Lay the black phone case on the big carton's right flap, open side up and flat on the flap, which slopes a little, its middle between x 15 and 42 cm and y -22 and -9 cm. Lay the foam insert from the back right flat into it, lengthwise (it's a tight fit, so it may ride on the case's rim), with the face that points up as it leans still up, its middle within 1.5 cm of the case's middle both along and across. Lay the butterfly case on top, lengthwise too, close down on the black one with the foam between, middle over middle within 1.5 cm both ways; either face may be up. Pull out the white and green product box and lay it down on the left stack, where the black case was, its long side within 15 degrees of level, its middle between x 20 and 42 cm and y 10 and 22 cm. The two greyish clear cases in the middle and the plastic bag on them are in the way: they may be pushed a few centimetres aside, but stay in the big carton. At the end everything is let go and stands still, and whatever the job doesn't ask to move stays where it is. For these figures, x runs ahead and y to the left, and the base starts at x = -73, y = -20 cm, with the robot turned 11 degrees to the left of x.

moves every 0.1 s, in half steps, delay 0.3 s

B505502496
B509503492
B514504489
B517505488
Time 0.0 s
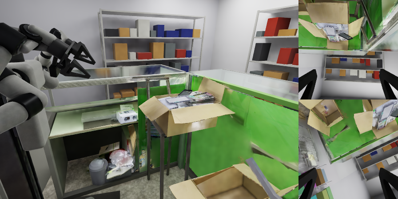C521 R446528397573562531495460592089e379559329 L401526513576561523468505595089e311551524

B518506488
B519506488
B519506488
B519506488
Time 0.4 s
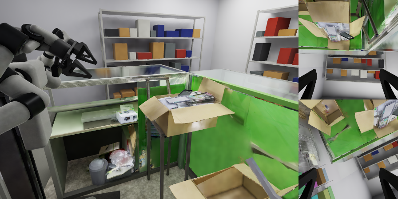C521 R448528397573562529497460592089e380559330 L405526513576561521470505595089e315551526

B519506488
B518506488
B518506488
B518506488
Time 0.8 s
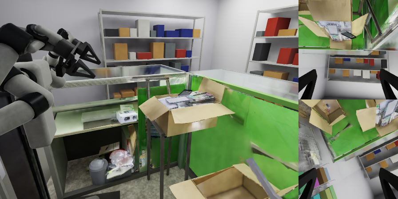C521 R451528397574562527499460592089e381559332 L411526515577561519472505596089e322551530

B518506488
B519506487
B519506487
B519506488
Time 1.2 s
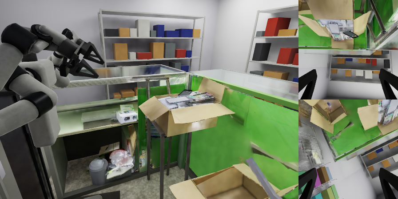C521 R454528397575562525501460592089e382559334 L418526516577561517475505597089e328551533

B519506488
B518506488
B518505488
B518505487
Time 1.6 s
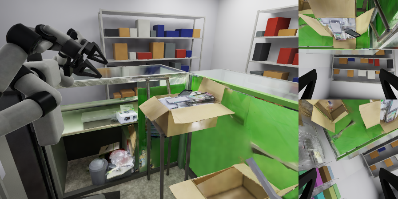C521 R457528397575562523504460592089e384559336 L424526517578561515477505597089e335551537

B518506488
B518506488
B519506488
B519506488
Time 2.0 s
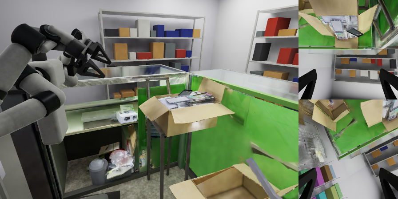C521 R460528397576562521506460592089e385559338 L430526517578561513480505598089e342551540

B519506487
B518506488
B518506487
B518506488
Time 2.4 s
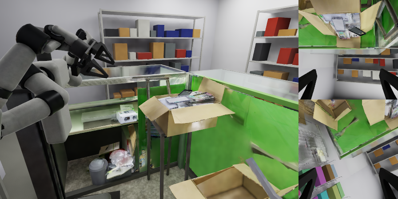C521 R464528397576562519509460591089e387559339 L437526518578561511482505598089e349551543

B518506487
B519506487
B518506488
B518506488
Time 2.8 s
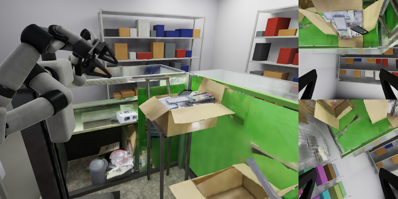C521 R467528397577562517511460591089e389559341 L443526519579561509485505599089e356551545

B518506488
B518506488
B519506487
B519506488
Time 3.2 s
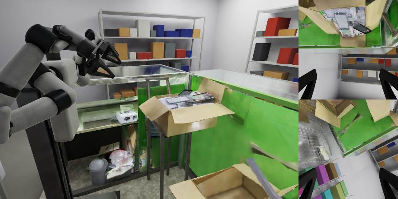C521 R470528397577562515514460591089e390559343 L449526519579561507488505599089e363551548

B519506488
B518506488
B518506488
B518506487
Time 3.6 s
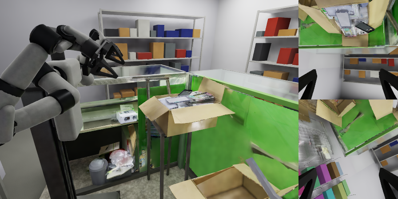C521 R473528396578562514516460590089e392559345 L455526519579561505490505599089e369551550

B518506487
B518506488
B518506488
B518506488
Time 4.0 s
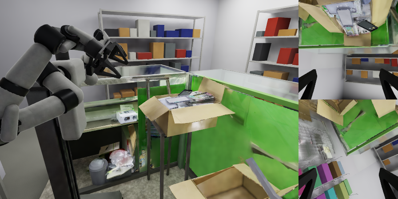C521 R476528396578562511518460590089e394559346 L462526519579561503493505600089e377551553

B518506488
B519506488
B519506488
B519506488
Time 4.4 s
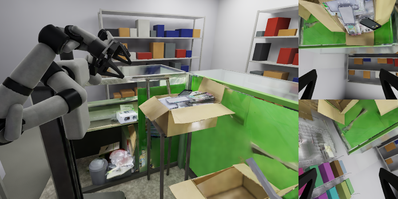C521 R479528395578562509521460589089e396559348 L468526519579561501495505600089e385551554

B518506488
B518506487
B518506487
B518506488
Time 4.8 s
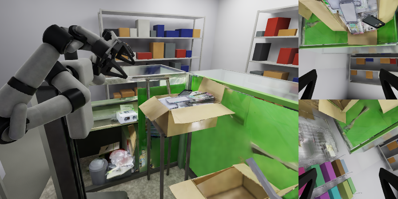C521 R482528395578562507523460589089e398559350 L475526518579561499498505600089e392551556

B518506488
B518505488
B519505488
B519505488
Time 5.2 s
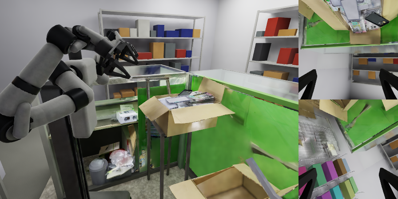C521 R485528394579562505525460588089e399559351 L481526518579561496501505600089e399551558

B519505488
B519505488
B519505488
B519505487
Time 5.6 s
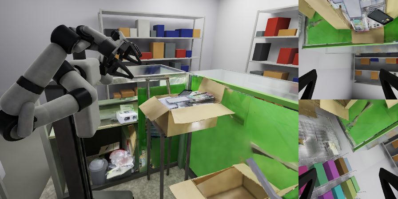C521 R488528393579562503528460588089e401559353 L487526517579561494503505600089e407551560

B519505487
B519505487
B518504488
B518504488
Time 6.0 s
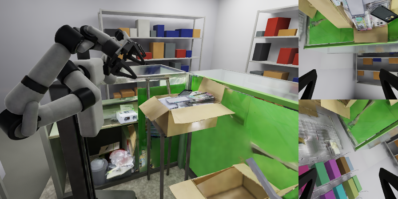C521 R491528393579562501530460587089e403559355 L493526516579561492506505600089e414551561

B518504488
B519505488
B519505488
B519505488
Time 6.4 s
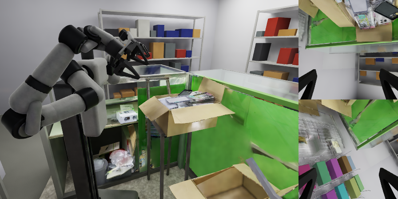C521 R494528392579562499532460586089e405559356 L499526515579561491508505600089e421551562

B519505488
B519505487
B519505487
B519505488
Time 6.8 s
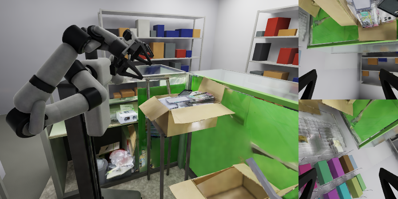C521 R497528390579562497535460585089e407559357 L506526514578561488511505599089e429551563

B519504488
B519504488
B519504488
B518505487
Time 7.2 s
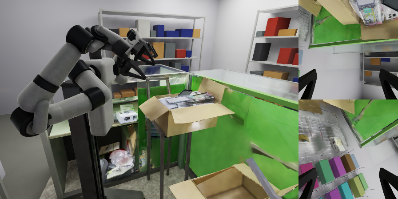C521 R500528389579562495537460584089e409559358 L512526513578561486514505599089e437551563

B518505488
B518505488
B519505488
B519505487
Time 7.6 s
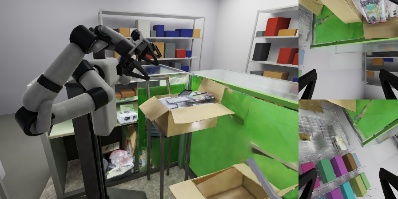C521 R503528388578562493539460583089e412559359 L518526511578561484517505599089e444551564

B519505487
B519505487
B514503492
B509502496
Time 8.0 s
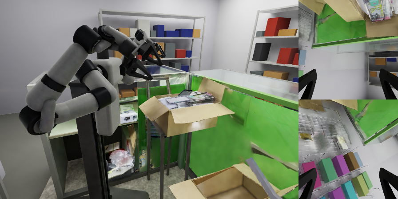C521 R506528387578562490541460582089e414559361 L524526509577561482519505598089e451551564

hold
hold
hold
hold
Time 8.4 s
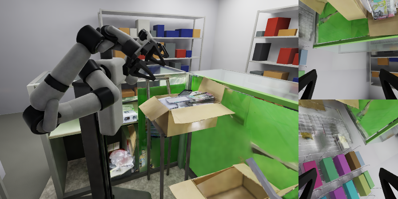C521 R508528386578562489543460581089e415559361 L529526508577561481521505598089e457551564

L506512509498496502460
L511522518497490505460
L520538533496482511460
L525554540495478515476
L523552539494480513492
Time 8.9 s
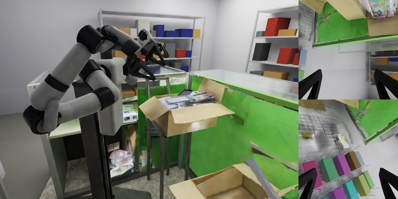C521 R508528386578562489543460581089e416559361 L530526509577561482519505598064e457551564

L521550537494480511500e491528497
L523552541494478513500e493528497
L523542539495478509500
L523538539494478509500
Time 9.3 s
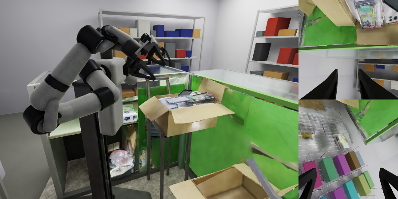C521 R508528386578562489543460581089e416559361 L534536517574567490505510599030e454555564

L526552542492476514500
L523552541494478513500
L521552541494478513500
L524554542492478514500
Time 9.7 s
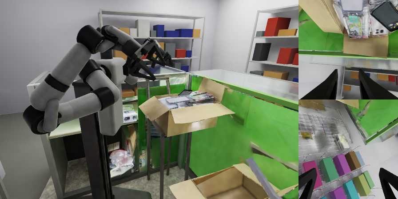C521 R508528386578562489543460581089e416559361 L540544525569572499488513598030e453559563

L523550541492478514500
L523550541492478512500
L526552542494476513500
L523550541492478514500
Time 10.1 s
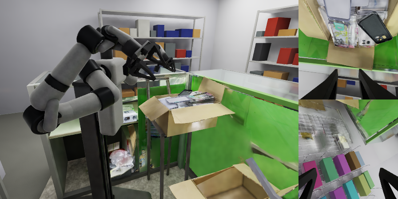C521 R508528386578562489543460581089e416559361 L544555533562578506471515595030e452560563

L523548539494480513500
L525552540494478513500
L525552538494478511500e514508501
L525550538494478511500e516508501
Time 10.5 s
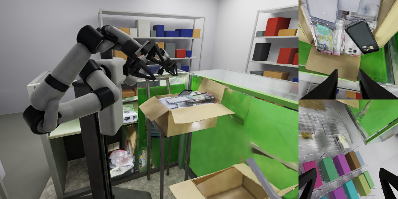C521 R508528386578562489543460581089e416559361 L549563541554583511457516589030e451561564

L528538542494478509500
L525532540495478509500
L527544540494478511500
L529546538494478511500
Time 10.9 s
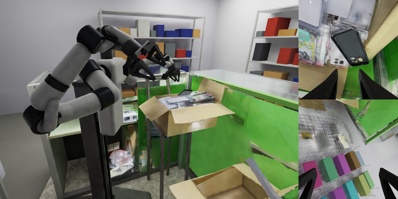C521 R508528386578562489543460581089e416559361 L554576550542589516440514579030e455561564

L525544538494478511500
L524538532495482509500
L521534529497486507500
L519530525497488507500
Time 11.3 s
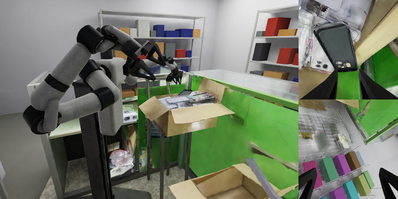C521 R508528386578562489543460581089e416559361 L558584558533593518428513568030e458559565

L515520516497490505500
L512514512499492504500
L512510510498494502500
L512510510498494502500
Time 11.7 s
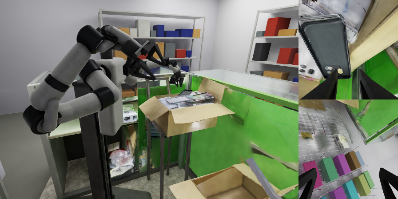C521 R508528386578562489543460581089e416559361 L562592565524595518420509559030e462556565

L512508508498494500500
L511506506498496500500
L507504505
L507504505498496500500
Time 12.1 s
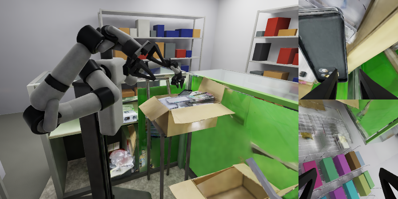C521 R508528386578562489543460581089e416559361 L563595567520596519417507555030e465554565

L509506505498496500500
L509506505
L506500501
L506498499
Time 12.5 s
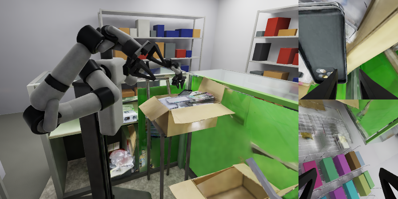C521 R508528386578562489543460581089e416559361 L564596569519596519415506553030e466553565

L504498497
L504498497
L504498497
L504498497
L504498497
L504498499
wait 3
L504510497498498502500
L505518495
L507526495501498504500
L508530497501498506500
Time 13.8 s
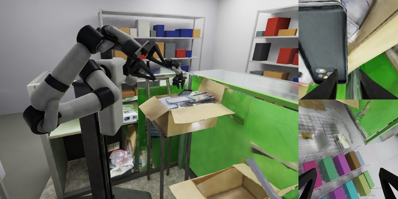C521 R508528386578562489543460581089e416559361 L565597569518597518415506552030e467553565

L506528499
L504520501
L501520504
L497526507
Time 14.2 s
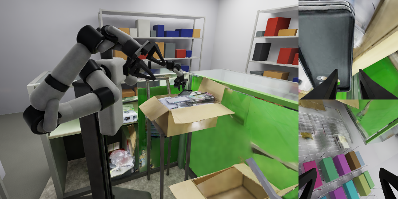C521 R508528386578562489543460581089e416559361 L567601568516597518414505551030e470551565

L497524505
L497520505
L497512505
L497510505
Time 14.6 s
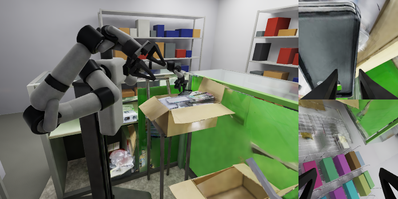C521 R508528386578562489543460581089e416559361 L568604568516597517414505551030e471550565

L497508505500500502492
L497508505500500502492
L496508503500500502485
L496506501502500500487
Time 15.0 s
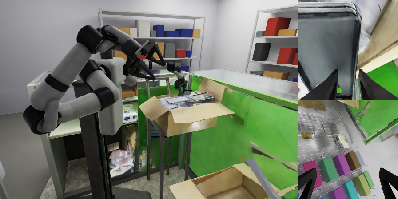C521 R508528386578562489543460581089e416559361 L568605568516597517414505551028e471550565

L496506501502500500490
L496506501500500502494
L498506498
L498504500
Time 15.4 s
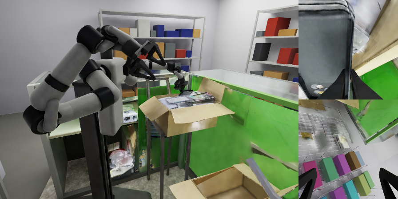C521 R508528386578562489543460581089e416559361 L568605569516597518414504550006e471550565

L498504498
L498504498
L498490498
L498474498
L497442496
L503412493
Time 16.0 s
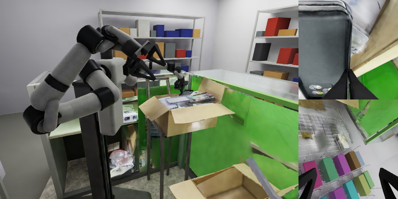C521 R508528386578562489543460581089e416559361 L568605569515597518414504550002e471550565

L513414469501508496498
L513436445502516500499
L506472430505522505499
L509490425507524503499
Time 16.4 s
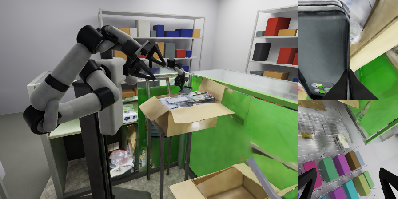C521 R508528386578562489543460581089e416559361 L568595567514597518414502551002e472548565

L511494423505522503499
L508494454502512502499
L508494454504512501499
L509496437504518501499
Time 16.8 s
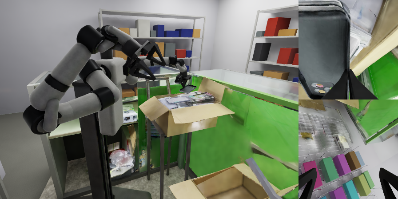C521 R508528386578562489543460581089e416559361 L569590557513597519420499560002e474545564

L510498421505522503499e531450490
L507496450502514502499e521458494
L512484451502514500499
L519478438504518497499
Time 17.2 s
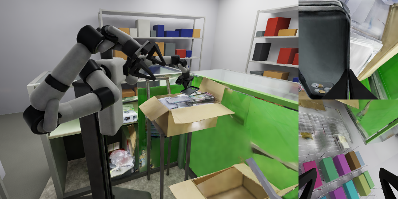C521 R508528386578562489543460581089e416559361 L570591543513597519428496570002e479540563

L511494425507522503499
L506500452504512501499
L506502452502512502499
L507502438503516504499
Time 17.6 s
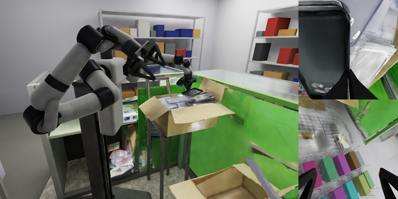C521 R508528386578562489543460581089e416559361 L572590532513597519437493577002e485532560

L509500425505522505499
L506500452504514501499
L506502454502514502499
L505506438503518504499
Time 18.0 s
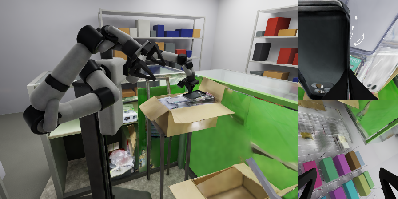C521 R508528386578562489543460581089e416559361 L573590522513597520444491582002e490525556

L507504424505522505499
L505500450503514504499
L506506454503514504499
L506512440503518504499
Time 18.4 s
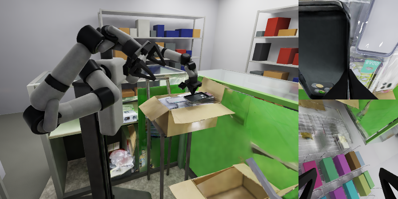C521 R508528386578562489543460581089e416559361 L575590509513597520455487589002e497520548

L504512432505520503499
L498524445503514504499
L499534462
L497538470
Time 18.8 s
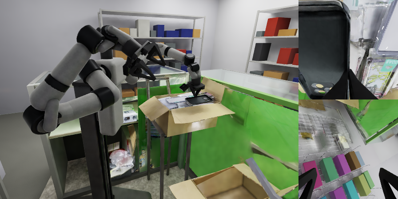C521 R508528386578562489543460581089e416559361 L576591498513597521465484592002e503516540

L498526478
L499518484
L500516486e506498489
L500518488e506498489
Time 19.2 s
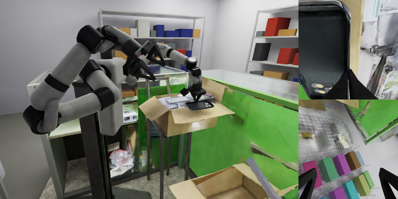C521 R508528386578562489543460581089e416559361 L576597491512597522470483594002e507517535

L499516492
L497514494
L497512494
L495516493
